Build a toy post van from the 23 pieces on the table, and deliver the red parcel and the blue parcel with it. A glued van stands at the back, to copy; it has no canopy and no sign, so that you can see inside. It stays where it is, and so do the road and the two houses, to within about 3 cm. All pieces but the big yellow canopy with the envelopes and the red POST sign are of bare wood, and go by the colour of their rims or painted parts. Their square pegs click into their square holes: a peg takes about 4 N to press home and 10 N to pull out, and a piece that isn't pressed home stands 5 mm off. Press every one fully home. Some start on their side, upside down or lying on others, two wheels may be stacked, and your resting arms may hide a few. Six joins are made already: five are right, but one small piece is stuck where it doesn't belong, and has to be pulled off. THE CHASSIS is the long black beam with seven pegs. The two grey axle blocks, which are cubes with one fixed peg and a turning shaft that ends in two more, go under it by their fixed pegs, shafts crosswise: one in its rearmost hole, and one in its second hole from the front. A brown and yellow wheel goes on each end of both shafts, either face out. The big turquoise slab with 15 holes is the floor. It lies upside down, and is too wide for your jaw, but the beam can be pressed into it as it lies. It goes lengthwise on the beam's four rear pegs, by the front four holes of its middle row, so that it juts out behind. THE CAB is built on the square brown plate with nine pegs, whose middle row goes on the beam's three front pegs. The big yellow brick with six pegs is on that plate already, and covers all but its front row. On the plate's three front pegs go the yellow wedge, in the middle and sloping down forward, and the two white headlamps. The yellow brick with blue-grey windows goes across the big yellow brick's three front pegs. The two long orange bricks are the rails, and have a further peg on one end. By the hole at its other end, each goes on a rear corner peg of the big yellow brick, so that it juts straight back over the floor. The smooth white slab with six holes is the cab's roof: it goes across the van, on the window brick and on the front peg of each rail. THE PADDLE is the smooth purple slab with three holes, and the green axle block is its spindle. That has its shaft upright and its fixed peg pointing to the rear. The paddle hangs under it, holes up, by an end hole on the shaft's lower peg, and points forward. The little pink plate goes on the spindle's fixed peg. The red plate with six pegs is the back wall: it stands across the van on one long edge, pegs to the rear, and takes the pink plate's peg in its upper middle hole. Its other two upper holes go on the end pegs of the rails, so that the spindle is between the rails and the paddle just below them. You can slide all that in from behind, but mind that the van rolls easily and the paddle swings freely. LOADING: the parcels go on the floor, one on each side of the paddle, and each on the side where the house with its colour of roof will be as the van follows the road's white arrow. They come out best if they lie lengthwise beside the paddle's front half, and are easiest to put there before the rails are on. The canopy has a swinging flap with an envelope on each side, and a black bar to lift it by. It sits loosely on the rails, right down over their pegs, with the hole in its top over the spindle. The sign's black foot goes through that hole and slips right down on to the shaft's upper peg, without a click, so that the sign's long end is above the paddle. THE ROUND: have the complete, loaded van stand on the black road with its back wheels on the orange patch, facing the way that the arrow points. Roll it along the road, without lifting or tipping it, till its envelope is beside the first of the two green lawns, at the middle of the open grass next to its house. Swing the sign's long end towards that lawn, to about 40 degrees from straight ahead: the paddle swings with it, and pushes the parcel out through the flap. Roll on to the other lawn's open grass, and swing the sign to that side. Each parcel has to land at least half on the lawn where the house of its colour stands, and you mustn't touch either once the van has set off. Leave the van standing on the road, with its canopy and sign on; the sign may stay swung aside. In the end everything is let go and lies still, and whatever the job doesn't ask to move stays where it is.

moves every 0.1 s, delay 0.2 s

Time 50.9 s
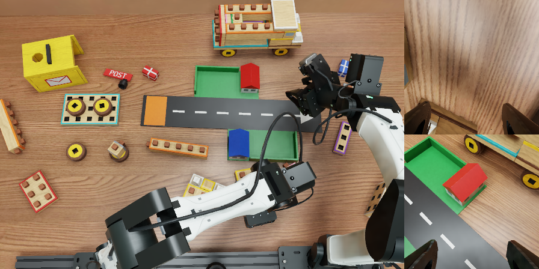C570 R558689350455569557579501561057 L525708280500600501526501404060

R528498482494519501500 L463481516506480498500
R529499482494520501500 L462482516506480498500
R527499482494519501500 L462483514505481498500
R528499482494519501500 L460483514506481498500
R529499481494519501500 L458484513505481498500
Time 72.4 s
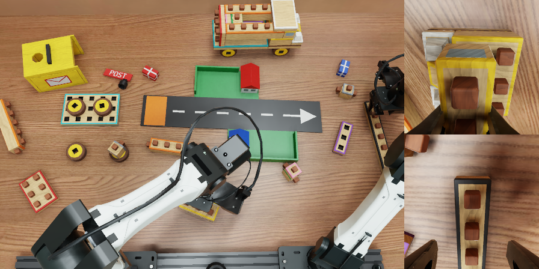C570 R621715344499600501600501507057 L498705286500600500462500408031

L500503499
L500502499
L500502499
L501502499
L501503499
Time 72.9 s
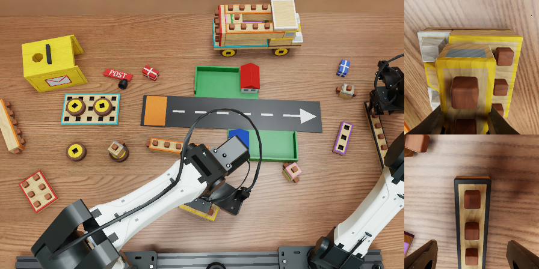C570 R621715344499600501600501507057 L497706286500600500461500408031

L500503499
L500503499
L500503499
L500504499499500501490
L499505498
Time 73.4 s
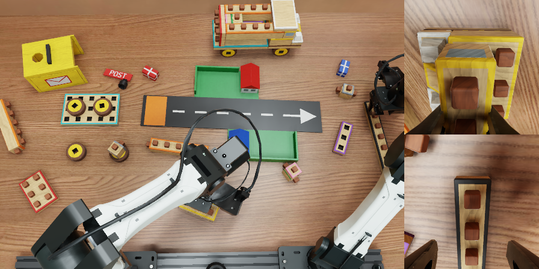C570 R621715344499600501600501507057 L497706286500600500461500408031

L499505498
L499504498
L499504498
L499504498
L499504498
L499504498
L499504498
L499504498
L499504498
L499504498
L499504498
L499504498
L499504498
L502503499499500500490
L506502500500500498490
L508501500
L510501501500500497490
L510500501500500497490
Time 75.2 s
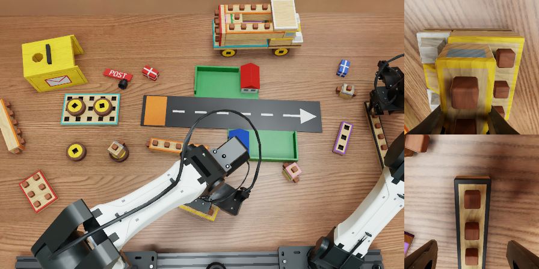C570 R621715344499600501600501507057 L498707286501600500461500408031

L510499501500500496490
L506500499499500498490
L502501497498499500490
L499501497498499502490
L496502496498499503490
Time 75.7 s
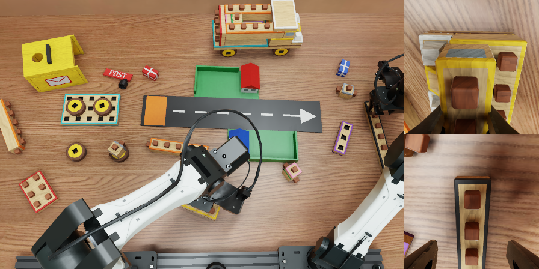C570 R621715344499600501600501507057 L499707287502600501462502408031

L495502496498499503490
L496502497498499503490
L497501498499499503490
L498501498
L497501498
L497501498
L497501498
L498500498
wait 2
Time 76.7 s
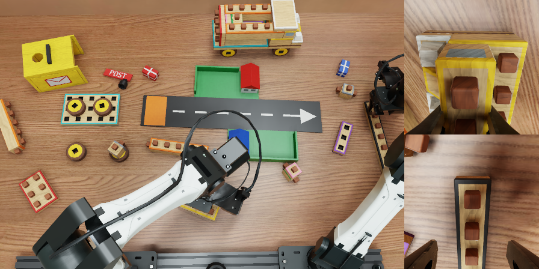C570 R621715344499600501600501507057 L498708286501600500462500407031

hold
hold
hold
hold
hold
hold
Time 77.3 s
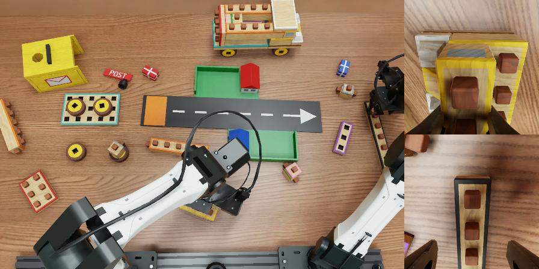C570 R621715344499600501600501507057 L497708286499600500463500407031

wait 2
L495510496498500502490
L489521491496500506490
L484529487493500509490
L478537482490500512490
L478535482490500511490
L480529483492500509490
L480528483492500509490
L485520487494500506490
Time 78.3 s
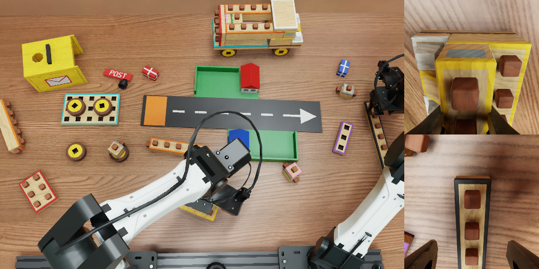C570 R621715344499600501600501507057 L497709286498600499463499407031

L490511492497500503490
L495505496499500501490
L500499500501500498490
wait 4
L498500499
L498500498
L499500499
hold
hold
hold
R500507500
R499513499499500499500
R498514497
R499515499
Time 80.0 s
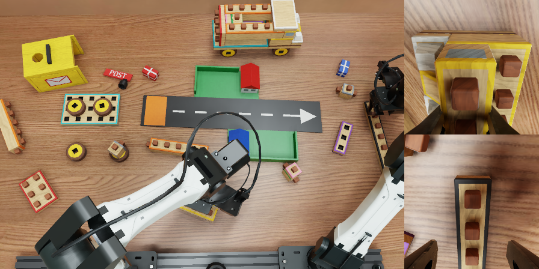C570 R621716343499600501600501507057 L497709286498600500463500407031

R499513501
R499512501
R499512501
R499509501
R499509502
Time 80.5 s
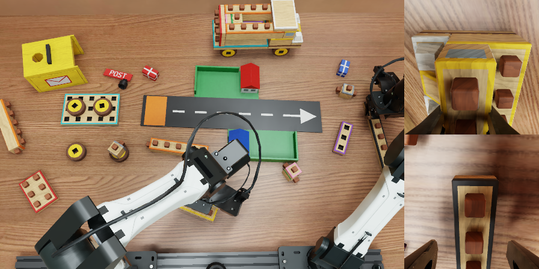C570 R621721343499600500600501507057 L497709286498600500463500407031

R500509503
R500509503
R500507502
R500504502
R500502502
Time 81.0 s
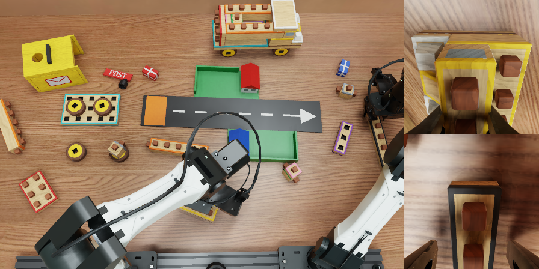C570 R621723343499600499600501507057 L497709286498600500463500407031

R500502502
R500502502
R500502502
R499502501
R499502500
hold
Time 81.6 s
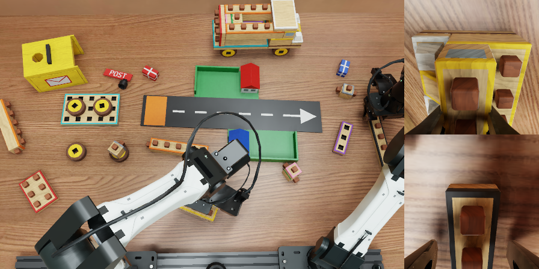C570 R621724343500600500600500508057 L497709286498600500463500407031

hold
hold
hold
R500500500500500500460
R500500500500500500460
R500500500500500500481
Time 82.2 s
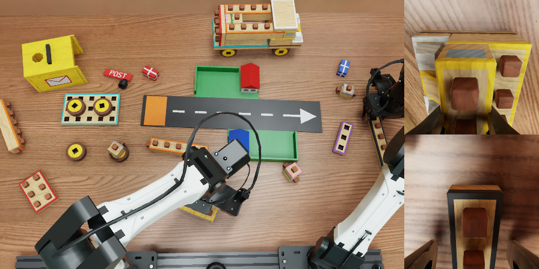C570 R621724343500600499600500508037 L497709286498600500462500407031

R500500500500500500488
R500500500500500500488
R500500500500500500488
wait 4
R500493502 L500500500500500500527
R501486503 L500500499500500500527
R499477505501503500490 L501496502501500500518
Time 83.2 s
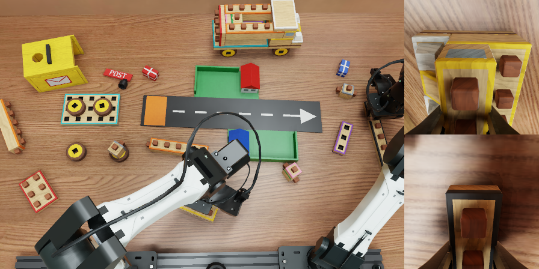C570 R621724343500600499600500508031 L497710285499600499462499407039

R498468510503507499490 L502492506
R491460514504511499490 L503488507
R484454515504514499490 L504483507
R486457515505512498490 L507482509504500499500
R482457516506514498490 L509476511505500497500
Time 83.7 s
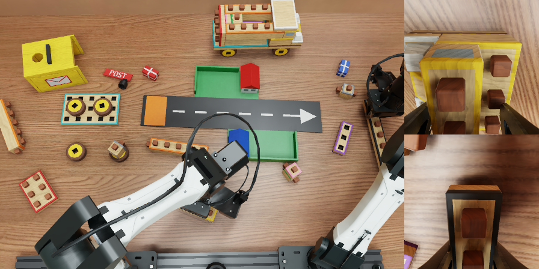C570 R617718343498600495600502500031 L496709284497600496462495407057

R477456514507517498490 L508473510504500498500
R477456514507516498490 L507473510505500497500
R473463515508519498490 L508474511505496497500
R471470517509521498490 L506475510505492498500
R480473513509517498490 L503473513505485498500
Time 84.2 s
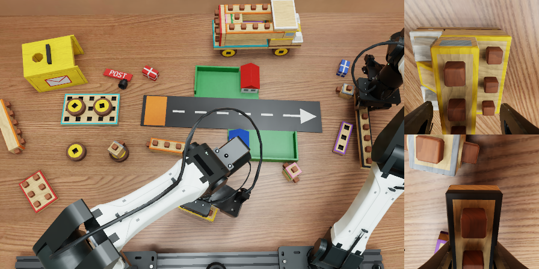C570 R606712346497600492599501484031 L496703284497600496463495407057

R489475507507512499490 L500470516505479498500
R499477503506507499490 L495471521505475497500
R502477502506505500490 L491472525505473497500
R502477502506503500490 L485476527505472498506
R502477502506502500490 L482479529505473498506
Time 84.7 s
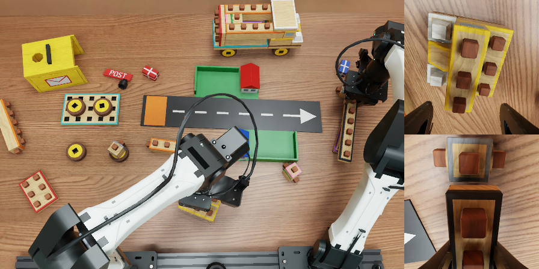C570 R601711349498600494596500471031 L493696287497600495485495401057

R502479502505501500490 L478483533505473499509
R502486501504501500490 L475485535505474499506
R501495501 L473488536505475499508
L471491537505476500506
L480493529504482500500
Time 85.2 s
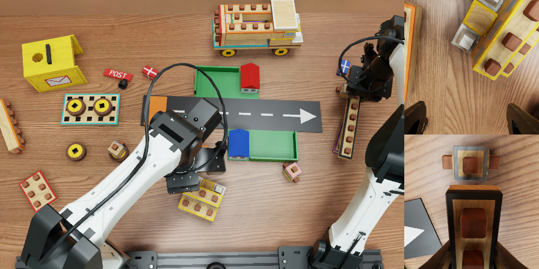C570 R601705350499600500595501470031 L483693297499600496521496402071

L479496530504483501506
L476499533503482501506
L477499531503484502500
L476500534503484502500
L475501537504483502500
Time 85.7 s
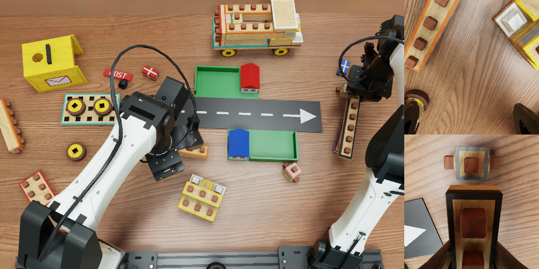C570 R600705350498600500595501470031 L471693306500600495546495411079

L475502536504484502500
L473503536504484502500
L471504538504483502500
L473503536504484502500
L471505535503483502500
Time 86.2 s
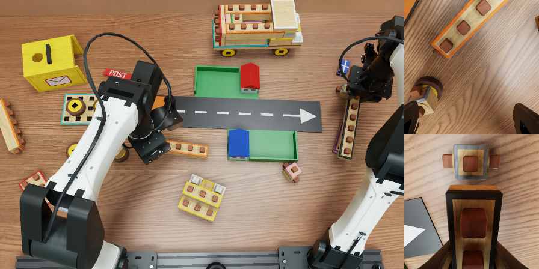C570 R601706349498600500595501470031 L462696316501600496563496422079

L470505537503482502500
L472505536503483503500
L471506536503482503500
L470507537503481503500
L472505533504483503500
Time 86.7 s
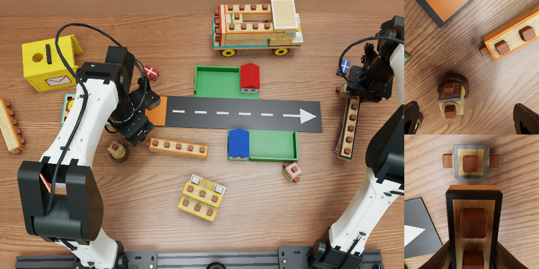C570 R601706349498600499595501470031 L452699326502600495578496438079

L470507533503481503500
L469507535503479503500
L473506531503483503500
L473508529502481503500
L474507529502481503500
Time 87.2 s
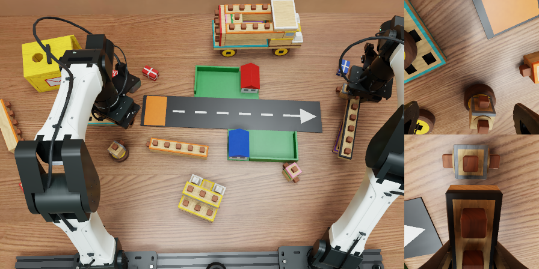C570 R601706349498600500595501470031 L441703336503600497591496458079

L477505526502483503500
L478506522502483503500
L480505521502483503500
L480505521502483503500
L483504517501486503500
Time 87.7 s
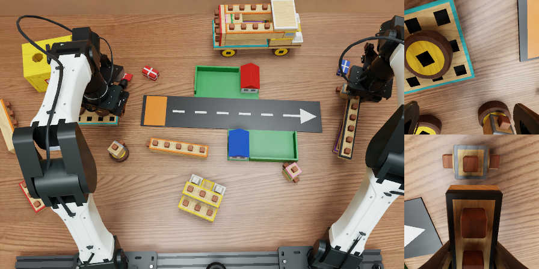C570 R601706349498600500595501470031 L435706344503600498598497479079

L485504515501487503500
L487503515501487503500
L486503514501486503500
L486504514501486503500
L487503512501489503500
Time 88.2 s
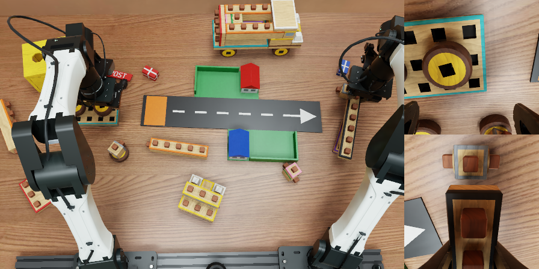C570 R601706349498600500595501470031 L432707347503600499600497492079

L487503512501484503500
L487503512501479502500
L489502511500482502500
L490502509500488503500
L492502507500494503500
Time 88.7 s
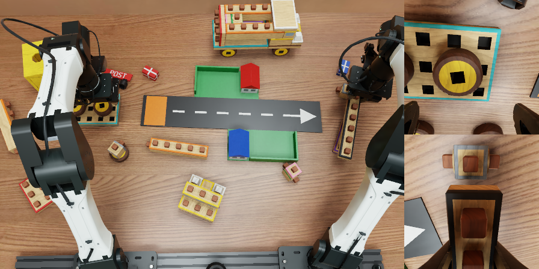C570 R601706349498600500595501470031 L430708349503600500599497511079

L493501506500496503500
L493501506500497503500
L493501506500498503500
L493502505500499503500
L494501502
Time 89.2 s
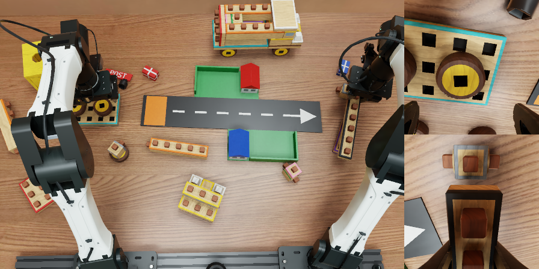C570 R601706349498600500595501470031 L429708350503600500599497515079

L495500501
L496500501
L497500500
hold
hold
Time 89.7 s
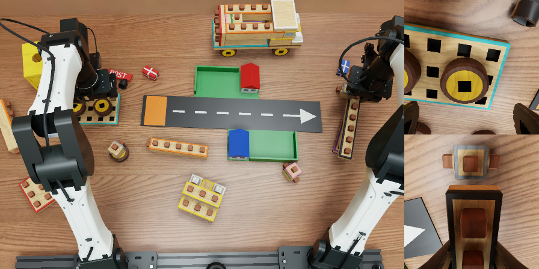C570 R601706349498600500595501470031 L428708351501600500599499516079

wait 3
R501504505
R502508509
R503511512
R503513514
R503517513
R502517510
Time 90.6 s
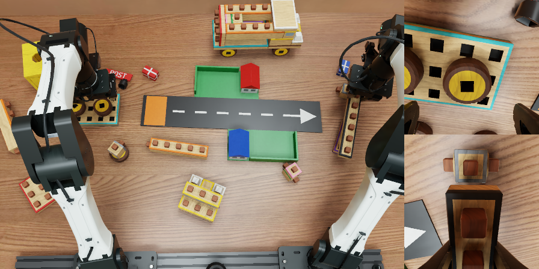C570 R601705351499600501595501470031 L428708351501600500599499516079

R502516510
R502515511
R502516511
R502516510
R501515508
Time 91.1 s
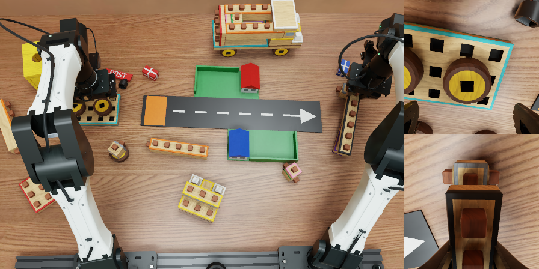C570 R602708353499600501595501470031 L428708351501600500599499516079

R501513507
R501511506
R501511506
R501511506
R500512506
R500510503
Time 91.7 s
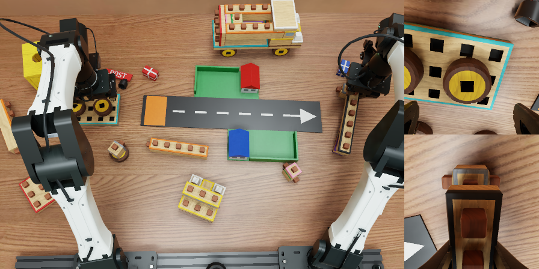C570 R602709355499600501595501470031 L428708351501600500599499516079

R500506501
hold
R500499502
hold
hold
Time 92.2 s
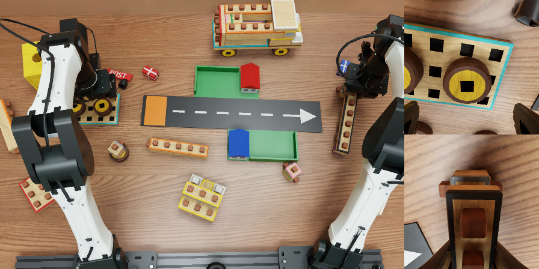C570 R602711355498600500595501470031 L428709351501600500599499516079

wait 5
R498501499
R497502498499501500490
R497503498
R498503498
R498504498
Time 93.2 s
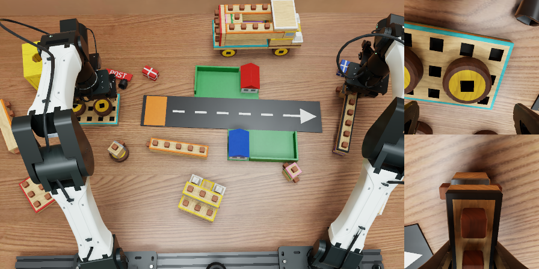C570 R602711355499600500595501469031 L428709351501600500599499516079

R498504498
R498504498
R498504497
R498504497
R498504497
R498503497
R498502498
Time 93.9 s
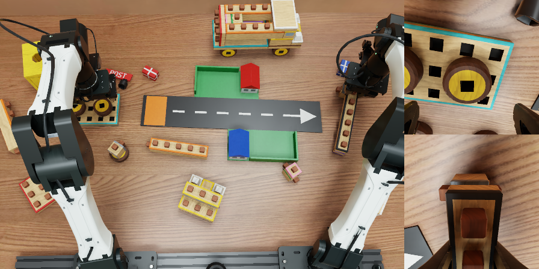C570 R602712356499600500595501468031 L428709351501600500599499516079

R498502498
R498501499
hold
hold
hold
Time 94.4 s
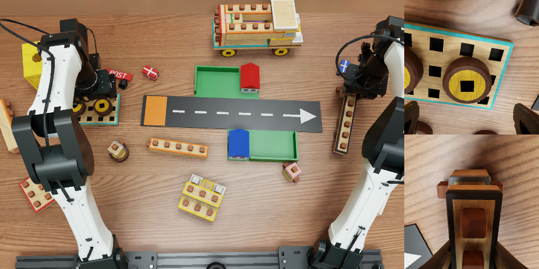C570 R602713355498600499595501468031 L428709351501600500599499516079

R498499501501499500490
R497498502501497500490
R498498501
R499498501
R500498500
hold
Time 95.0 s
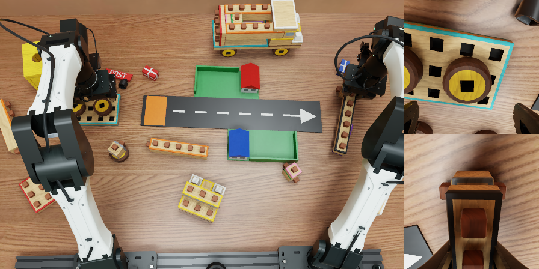C570 R602713355498600499595501469031 L428709351501600500599499516079

hold
R500498500
R500498501
R500497501
R500497501
